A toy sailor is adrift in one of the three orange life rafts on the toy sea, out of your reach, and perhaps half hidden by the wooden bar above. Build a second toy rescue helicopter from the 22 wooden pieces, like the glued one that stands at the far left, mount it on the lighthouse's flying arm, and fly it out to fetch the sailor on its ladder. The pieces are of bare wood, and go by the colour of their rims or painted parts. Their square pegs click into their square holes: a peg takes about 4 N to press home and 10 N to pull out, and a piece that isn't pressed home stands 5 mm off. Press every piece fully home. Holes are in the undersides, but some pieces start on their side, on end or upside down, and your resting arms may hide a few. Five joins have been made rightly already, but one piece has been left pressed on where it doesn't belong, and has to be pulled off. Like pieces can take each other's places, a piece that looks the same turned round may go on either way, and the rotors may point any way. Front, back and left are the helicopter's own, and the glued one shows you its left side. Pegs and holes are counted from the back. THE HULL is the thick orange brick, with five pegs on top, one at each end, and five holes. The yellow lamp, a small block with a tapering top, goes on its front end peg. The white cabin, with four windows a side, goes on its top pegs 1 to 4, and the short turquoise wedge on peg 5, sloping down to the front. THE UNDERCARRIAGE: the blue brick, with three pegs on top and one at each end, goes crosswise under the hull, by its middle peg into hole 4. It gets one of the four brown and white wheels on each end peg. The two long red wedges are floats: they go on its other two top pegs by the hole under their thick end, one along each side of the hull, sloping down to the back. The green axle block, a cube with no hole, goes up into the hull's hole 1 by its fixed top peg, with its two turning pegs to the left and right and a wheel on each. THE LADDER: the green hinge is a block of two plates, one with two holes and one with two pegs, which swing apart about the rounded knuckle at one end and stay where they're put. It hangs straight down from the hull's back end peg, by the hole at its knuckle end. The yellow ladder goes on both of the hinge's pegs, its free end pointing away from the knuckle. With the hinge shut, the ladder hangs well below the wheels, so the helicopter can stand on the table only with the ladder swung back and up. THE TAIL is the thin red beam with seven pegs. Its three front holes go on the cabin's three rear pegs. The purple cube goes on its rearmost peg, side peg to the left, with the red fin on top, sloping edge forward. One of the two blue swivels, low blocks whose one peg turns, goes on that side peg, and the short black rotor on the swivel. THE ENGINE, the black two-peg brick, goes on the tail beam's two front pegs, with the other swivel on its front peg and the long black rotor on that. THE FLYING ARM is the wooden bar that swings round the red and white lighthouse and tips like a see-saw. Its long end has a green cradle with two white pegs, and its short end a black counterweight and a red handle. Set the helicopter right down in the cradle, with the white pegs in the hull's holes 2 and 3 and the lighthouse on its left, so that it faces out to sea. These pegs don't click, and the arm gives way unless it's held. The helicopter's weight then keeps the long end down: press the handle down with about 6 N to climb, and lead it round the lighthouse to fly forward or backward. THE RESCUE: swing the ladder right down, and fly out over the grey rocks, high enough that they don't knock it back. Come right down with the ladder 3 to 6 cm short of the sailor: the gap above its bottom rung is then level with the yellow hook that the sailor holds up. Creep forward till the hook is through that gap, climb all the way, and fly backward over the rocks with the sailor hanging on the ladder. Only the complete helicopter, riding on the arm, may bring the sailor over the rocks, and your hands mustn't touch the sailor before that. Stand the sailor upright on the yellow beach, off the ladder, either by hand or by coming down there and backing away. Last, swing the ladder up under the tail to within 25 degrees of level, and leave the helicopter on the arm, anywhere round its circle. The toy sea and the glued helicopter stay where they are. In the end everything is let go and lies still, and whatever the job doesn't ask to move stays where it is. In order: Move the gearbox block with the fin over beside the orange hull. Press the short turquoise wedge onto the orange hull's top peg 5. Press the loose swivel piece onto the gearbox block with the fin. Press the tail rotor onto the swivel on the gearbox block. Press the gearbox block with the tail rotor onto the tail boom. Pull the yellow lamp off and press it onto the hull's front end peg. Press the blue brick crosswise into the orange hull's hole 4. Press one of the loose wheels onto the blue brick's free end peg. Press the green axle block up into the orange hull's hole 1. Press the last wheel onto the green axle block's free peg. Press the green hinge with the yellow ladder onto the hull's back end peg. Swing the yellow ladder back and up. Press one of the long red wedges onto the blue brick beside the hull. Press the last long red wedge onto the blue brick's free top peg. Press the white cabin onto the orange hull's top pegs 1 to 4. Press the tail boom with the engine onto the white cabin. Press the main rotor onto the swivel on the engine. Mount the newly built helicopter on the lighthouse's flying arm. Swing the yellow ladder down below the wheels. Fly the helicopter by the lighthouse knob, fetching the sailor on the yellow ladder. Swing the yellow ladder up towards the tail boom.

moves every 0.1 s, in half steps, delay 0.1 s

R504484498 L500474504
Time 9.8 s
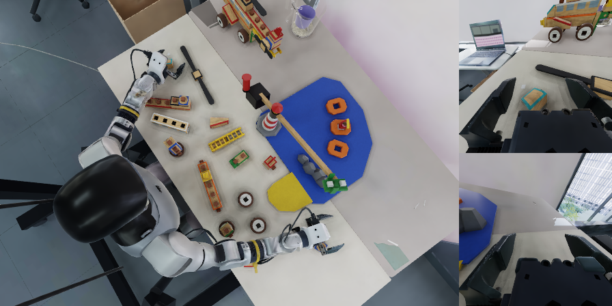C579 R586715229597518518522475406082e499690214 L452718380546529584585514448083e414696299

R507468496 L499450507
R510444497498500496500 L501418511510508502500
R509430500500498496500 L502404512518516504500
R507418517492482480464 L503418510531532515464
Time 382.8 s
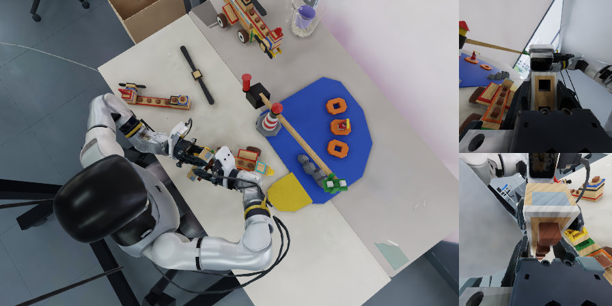C579 R476693277412534534548554569032e516647227 L488680278590469468456445429032e414679316

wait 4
L500500500500500500514
L500500500500500500513
L500500500500500500511
hold
hold
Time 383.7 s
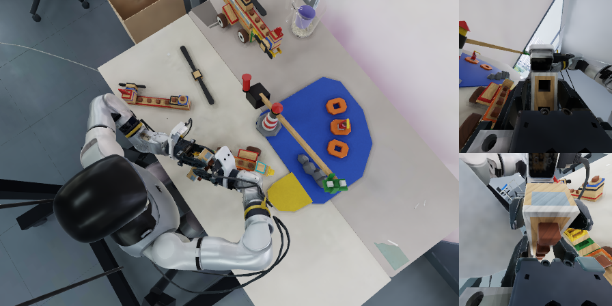C579 R476693277412534534548554569031e516647227 L488680279590469468456445429043e414678316

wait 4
L494502501
L488504504
L475508509
L465512511
L455518517
L448520518
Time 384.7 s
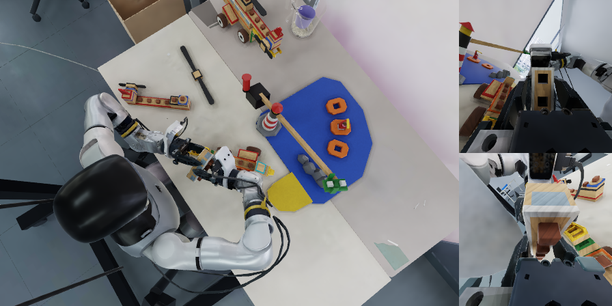C579 R476693277412534534548554569031e516647227 L484681280589469468456445429043e411677316

L449520520510502497500
L453516518519506492500
L465514519534510487500
L472516519546514485500
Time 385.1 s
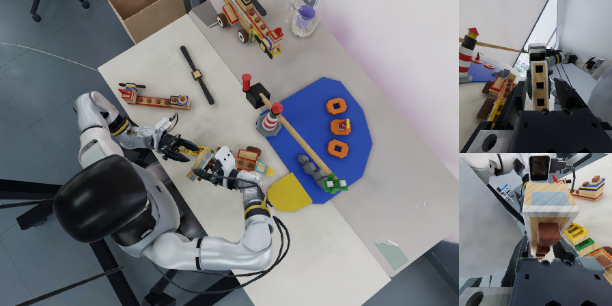C579 R476693277412534534548554569031e516647227 L475684283587468462451454426043e407673316

L479518525559516483500
Re503508492 L479518529568518482500
R503500501498496492490e500500496 L480520531573518484500
R505500502497492481490 L482522534576518485500
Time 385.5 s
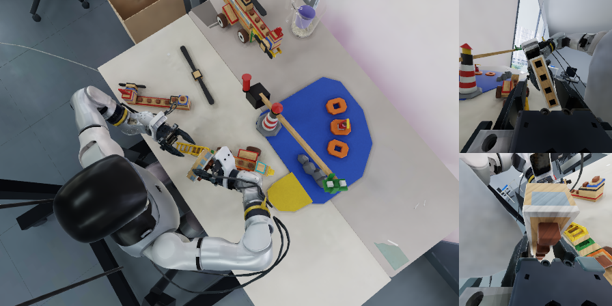C579 R476693277412534534548554569031e515646228 L471686288579477443439489421043e407668318

R516500505494486467490 L486522534577516487500
R523502506493484456490 L488522533577514487500
R532504506489480445490 L492524531578512489500
R539506506487478437490 L494524532577510487500
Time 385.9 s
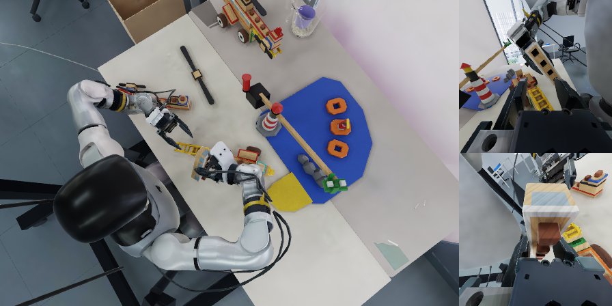C579 R479692278420555523551544574031e514640230 L469689293571500429432527432043e407663319

R541508505485478433490 L498524535577508484500
R547506507486478431490 L499524537578506481500
R548506506486480431490 L498522539577508480500
R549504508488478430490 L498520539576508478500
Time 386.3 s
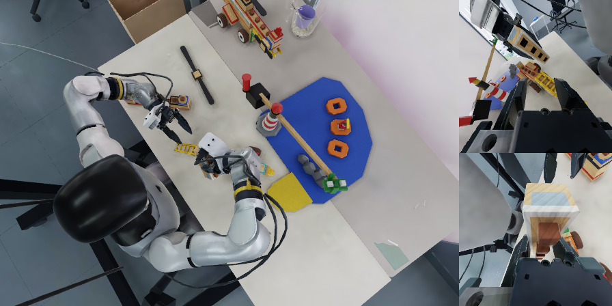C579 R484692279446584506553528580031e508631237 L468693297567525430432560457043e407658319

R552502509488480430490 L497518542576510476500
R555500510490478429490 L495518546575512474500
R557498510490480429490 L491518548569516477500e487494493
R557496510490480429490 L487518552568516478500e487494493
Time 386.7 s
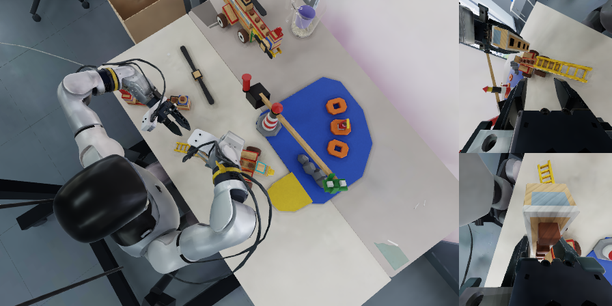C579 R491692280485599493547513587031e499623245 L466697303565544439440579493043e405655319

R557494510490480429490 L485514562567516481500
R558492512492480429490 L484510572568518482500
R554492512493482436490 L475514581569518489500
R554490512495484439490 L470516588571518492500
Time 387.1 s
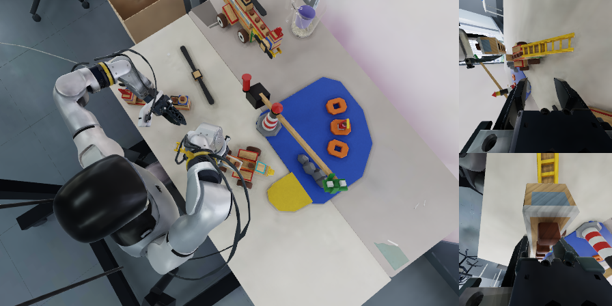C579 R497692281525596487535504594031e489621253 L463700312563559450450581531043e403653318

R552508509499490451490 L467514596575518497500
R550526505500492462490 L468510598576522498500
R546538501501498477490 L470506593574526499500
R542542498501500486490 L472502589572530500500
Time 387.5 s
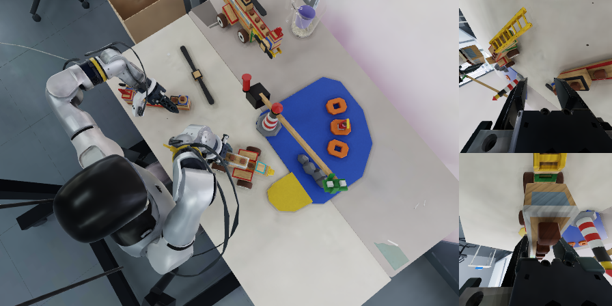C579 R502697282546588487527500596031e484623258 L456703327558576470457559568043e401648316

R534522500504504491490 L478498575572536499500
R527504504504504491490 L484496565570542499500
R522494504504504491490 L494496544563548499500
R520494503503504492490 L499498532558554499500
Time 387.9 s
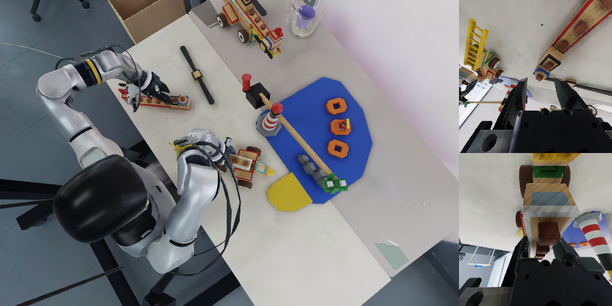C579 R504700282547587487528499596031e485626260 L453704336552584488477527593043e400643314

R519496501503502494490 L502504517546550498500
R519496501502502495490 L507508510538544498500
R514496501 L510510506524530499500
R510498502 L510512506515516499500
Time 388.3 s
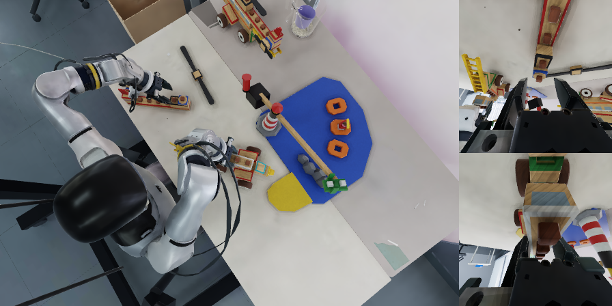C579 R506700282549586488528497596031e485626260 L454706336551586493504506600043e400642313

R504498503 L509512509509506500500
L508508511507502501500
L506504515508500503500
L506502515508500503500
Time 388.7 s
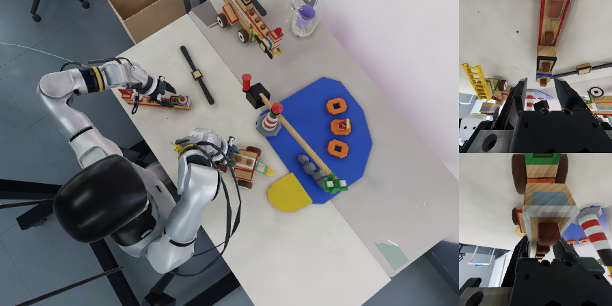C579 R507699282549586488528497596031e485626260 L456708335550586492509505600043e400645314

L504500516507498501500
L499506512
L495506512
L498500513
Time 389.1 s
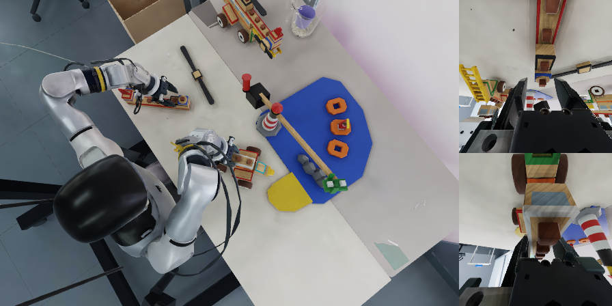C579 R507699282549586488528497596031e485626260 L457709335550586493510503600043e401646315

L496498514
L496498514
L499496514
L498496513
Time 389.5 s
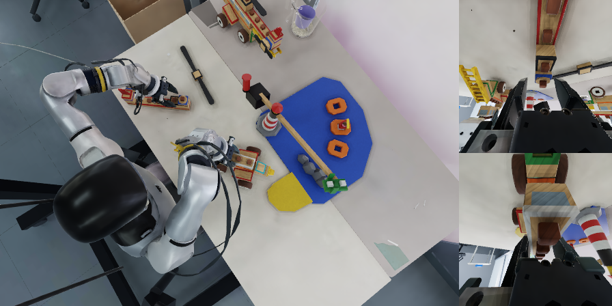C579 R507699282549586488528497596031e485626260 L457709335549587493510503600043e401646315

L498496513
L498496510
L499498507
hold
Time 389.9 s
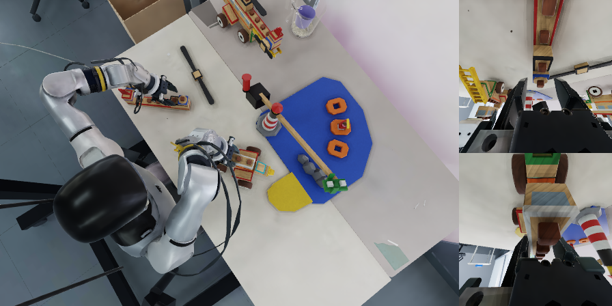C579 R507699282549586488528497596031e485626260 L456709336549587494508502600043e401646315

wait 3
R504506498
R505512497
R507516496498496501490
R505512497
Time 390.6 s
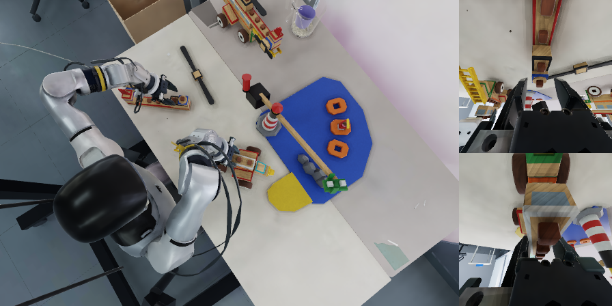C579 R507701282549586488528498596031e486627260 L456709336549587495508502600043e401646315

R504512498
R503512496
R503510496
R501506497
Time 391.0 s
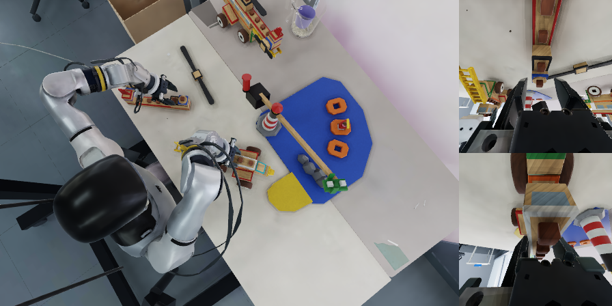C579 R508702282549586488527498596031e486628261 L456709336549587495508502600043e401646315

R499504498
R499504498
R499504498
R499504498
R499504498
hold
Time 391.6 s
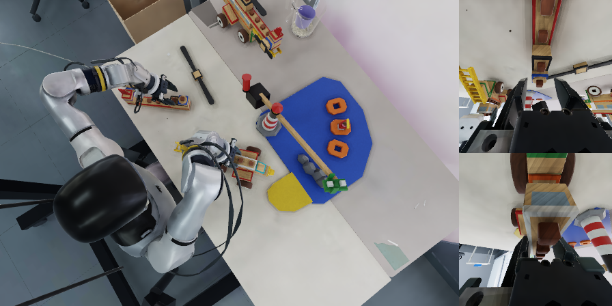C579 R508702282549586488527498596031e487628261 L456709336550587495508501600043e401646315

hold
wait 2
R500504500
R501506502
R501506502
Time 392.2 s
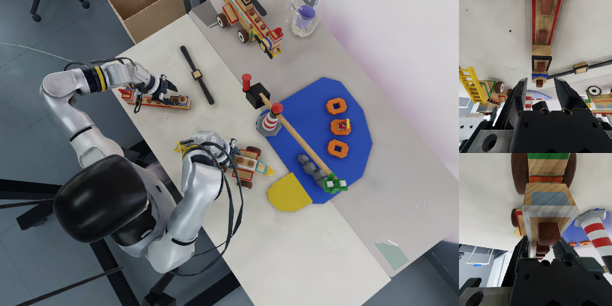C579 R508703281549587488526499596031e487628261 L456709336550587495508501600043e401646315

R502502504
hold
R501502502
hold
R501504502
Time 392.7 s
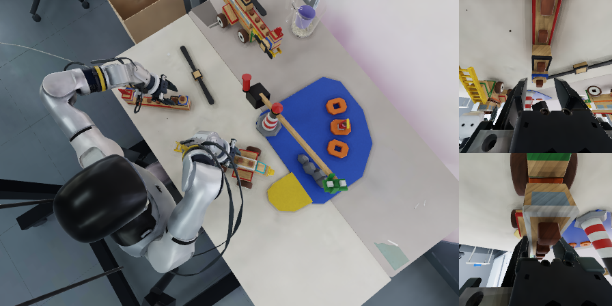C579 R508704282549586488527498596031e487629261 L456709336550587495508501600043e401646315

R496506497
R493508495
R493506495
R494506497
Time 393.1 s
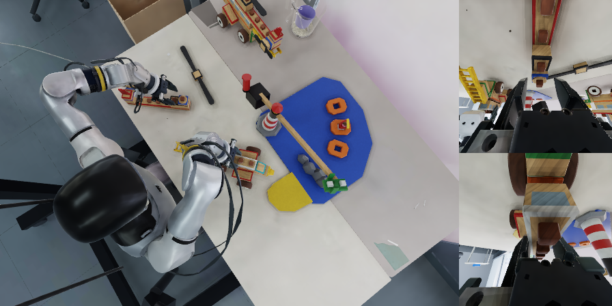C579 R508704282550586489526497597031e487630262 L456709336550587495508501600043e401646315

R496506497
R496504497
R496502497
R496502497
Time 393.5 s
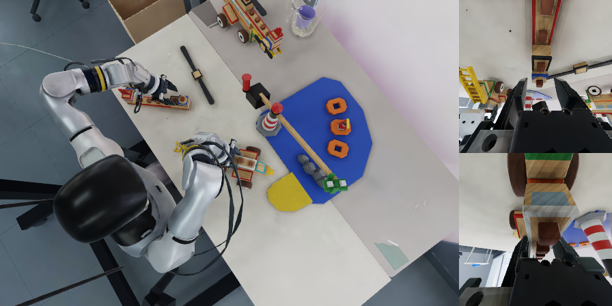C579 R508705282550586489526497597031e487630262 L456709336550587495508501600043e401646315

R496502497
R496502497
R496502497
hold
R494514497496500502490
R490528494494498505490
R489534492493498508490
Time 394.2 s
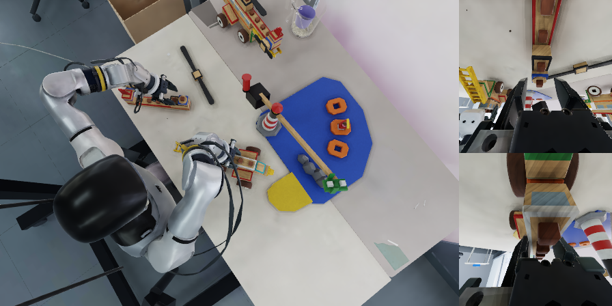C579 R508705282551585488527498596031e487631262 L456709336550587495508501600043e401646315

R486536487492498511490
R485532488493496508490
R500500500500500500490
R500500500500500500490
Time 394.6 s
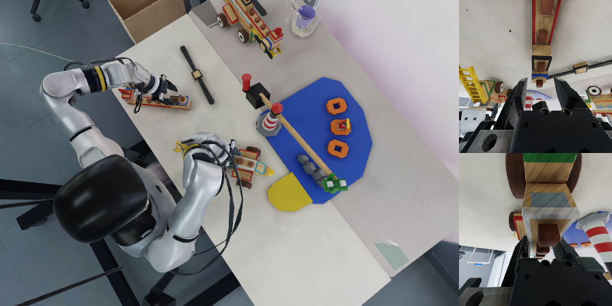C579 R508706282551585487527498596031e487632263 L456709336550587495508501600043e401646315

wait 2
R498498501499498503490
R499494503500496504490
R500494504502496504490
R501496502
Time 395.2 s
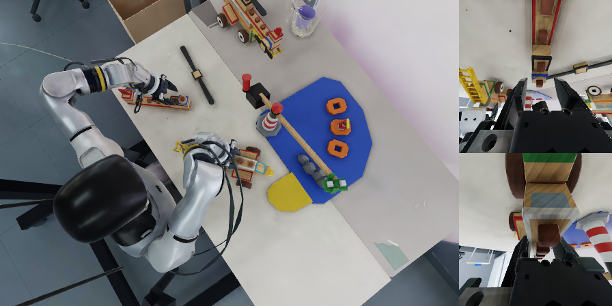C579 R508706282549586488527498596031e487631262 L456709336550587495508501600043e401646315

R502496504
R502496504
R502498504
R502498504
R502496504
R502498504
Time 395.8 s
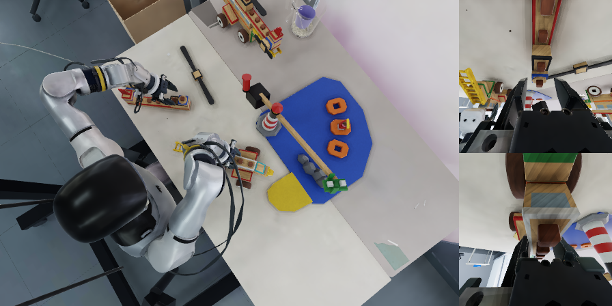C579 R508706281549587488527498596031e487631262 L456709336550587495508501600043e401646315

hold
hold
hold
L499508498500502500500
L497514499502504499500
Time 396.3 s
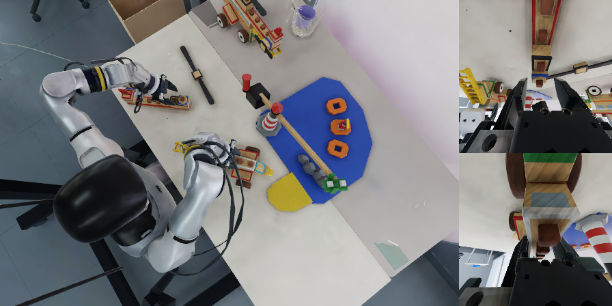C579 R508706282548587488526499597031e487631262 L457708336550586495509501600043e401646315

R500500500499500498514 L500530496
R500500500500500500513 L498548492497500506500
R500500500500500500511 L499560489494500510500
L498562488494498510500
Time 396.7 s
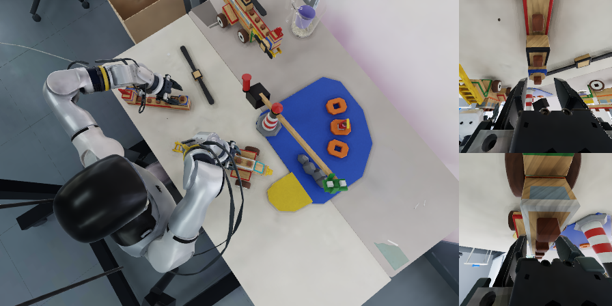C579 R508706282549587489526498597043e487631262 L461711337553585496512498599043e404647317

R497496499 L493564490494496510500
R493492499 L507552492496498505500
R488480502 L513540495
R480474501 L511532499
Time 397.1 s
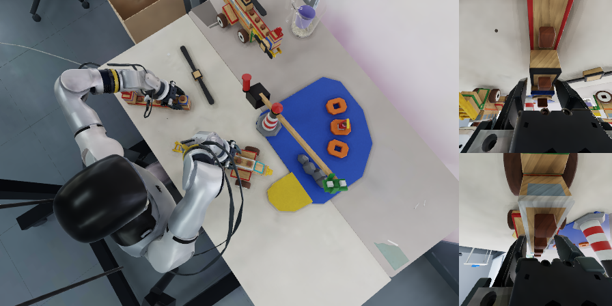C579 R507704283550586490525497597043e486630262 L462720336550586494511500599043e407651320

R484478499 L506524499
R483484498 L501516497
R485486497 L500508496
R485486497 L500504496
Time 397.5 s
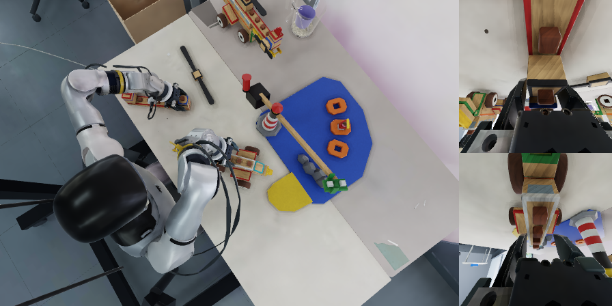C579 R505700284550586490524497597043e485627261 L463722336549587495510500600043e409653320

R486488496 L500504496
R487488498 L502504495e511492503
R487488498 L500504496e511490503
R487488498 L492510493
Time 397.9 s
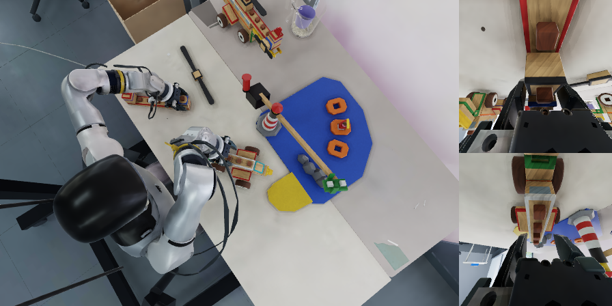C579 R504697284550586490524497597043e483625260 L464721336550586496512498599043e410652321

R489494497 L489512492
R494500497 L502500499
R495504496 L507494501
R495504496 L504496500
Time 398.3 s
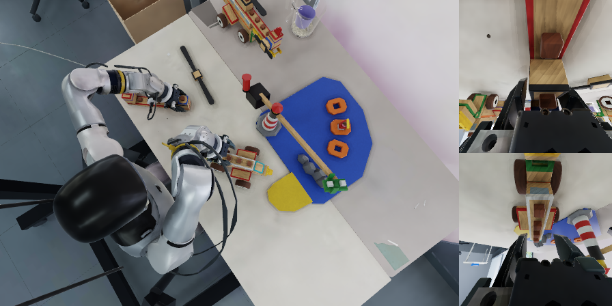C579 R503696284550586490524497597043e483624260 L463723336549587495511500599043e410652321

R496502497
R496502497
R496502497
hold
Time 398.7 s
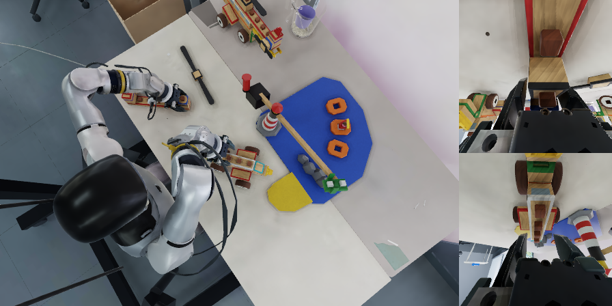C579 R503696284550586489525498597043e483624260 L463723336549587495511500599043e411651321

hold
hold
hold
R499498498496498500500 L500500500500500500460
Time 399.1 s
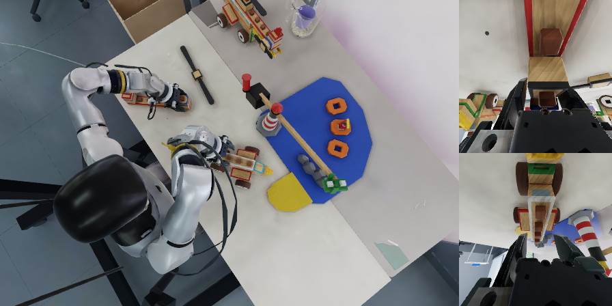C579 R503696284549586489525498597043e482624260 L463723336549587495511500599043e411651321

R496494497490494498500 L500500500500500500460
R495488498490494498500 L498500501500500500469
R499482503494494497500 L498500501500500500469
R500476504506504503500 L500500500500500500469
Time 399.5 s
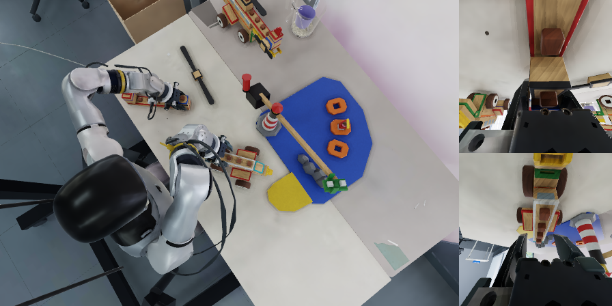C579 R501695283548586485524503597043e482623259 L463723336549587495511500599032e410651321

R503472505514512509500
R507480492523526526500 L503472505
R510492477528534540500 L507444510503502501490
R513500468532540549500 L526422493500500496490
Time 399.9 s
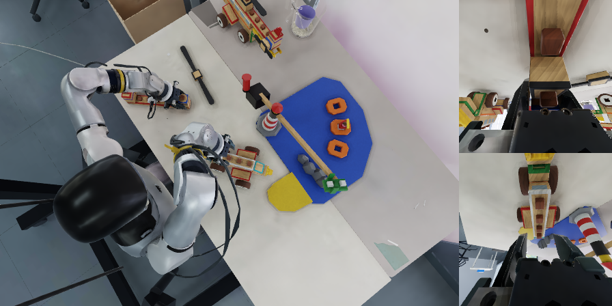C579 R503691282535593491538495592043e488621252 L463718337549587496510498599032e410650320

R511506465531538549500 L545418474498498488490
R512506467531536549500 L564424441493494483490
R510504468531536551500 L578430421492490480490
R507504469531534551500 L587438402489494483490
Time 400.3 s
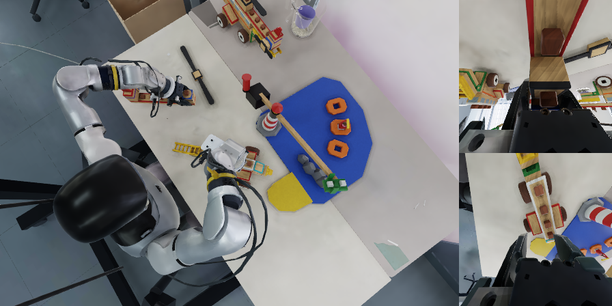C579 R507691276504600506563493577043e501621236 L473705330557582497507499600032e410646320

R506504472531534551500 L589442394489496488490
R507502474531532551500 L589444394490502494490
R507500474531532551500 L586446396492504497490
R508496477533532550500 L579448397496510505490
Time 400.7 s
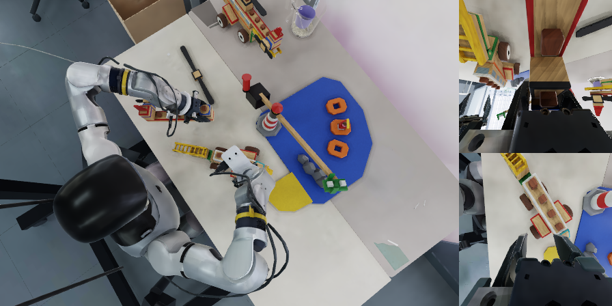C579 R510692269478593529582502558043e508628219 L490695312562578492508503600032e421644322

R508494480533532550500 L574448400498512510490
R508492485532530544500 L569452407500514513490
R509490486530528541500 L564456419503516514490
R506488490528522535500 L557464427505516513490
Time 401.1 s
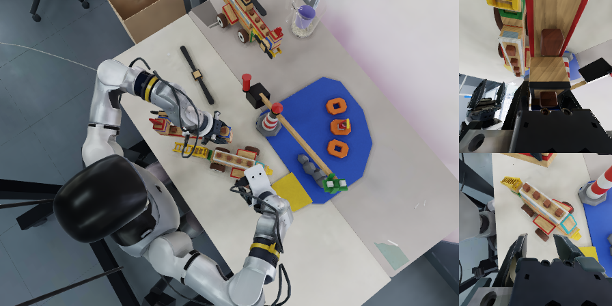C579 R513693264463577551590517540043e509635207 L503687293556582486519504598032e440640319

R505488493526520532500 L550470440507512514490
R507488496523516526500 L539488446507510512490
R506486499521514523500 L533504455506508511490
R502488504514508513500 L519526472503504505490
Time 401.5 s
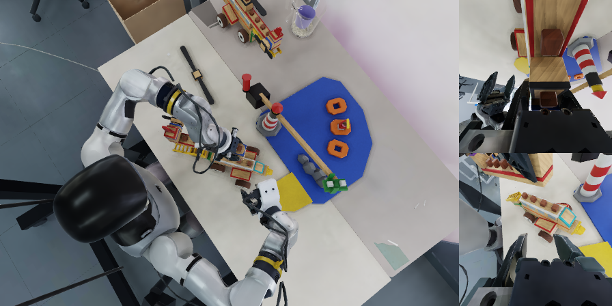C579 R515693261458564565591529531043e508639203 L510685282548587485528501596032e453637313

R497488508510502506500 L511536487
R494492510 L507524496
R494492510 L504510495
R495492507 L505496497
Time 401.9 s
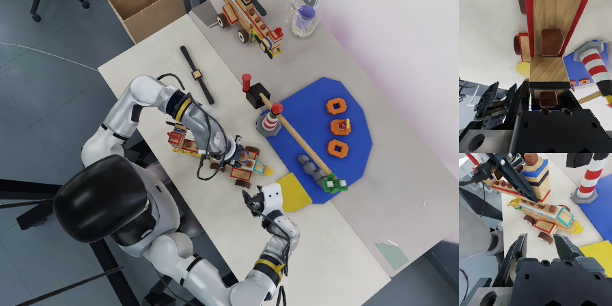C579 R515692261458561568591530529043e508639202 L511690280546587485527502596032e456639311

R495494507 L504496498
R495494507 L504496498
R497494506 L504496498
R497496504 L504496498
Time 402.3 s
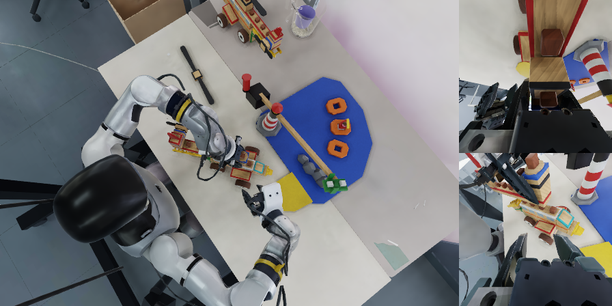C579 R515691262458560568591530530043e508639203 L511690280546587485528502596032e456639311

L504496498
L504496498
L504496498
L502496499
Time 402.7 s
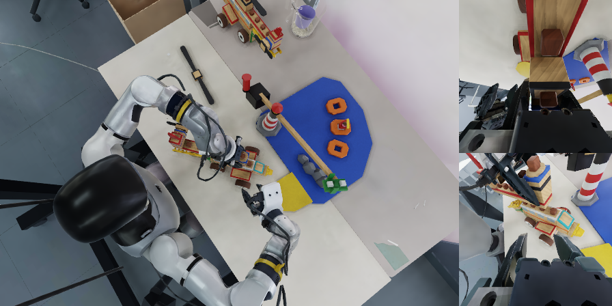C579 R515691262457560568590530530043e508639203 L511690280547587485528501596032e456639311

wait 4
L496504502
L492510502501500502490
L488514502
L488514499503502501490
